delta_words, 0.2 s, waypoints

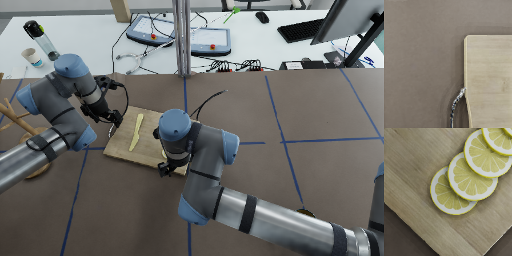R -42 720 257, 0 100 0, 87 0 49, 88. L -340 717 446, 0 100 0, 96 0 -27, 88. Camera 759, 0 86 51, 100 0 0

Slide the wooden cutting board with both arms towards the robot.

R right 7 down 9 near 3 ccw 2
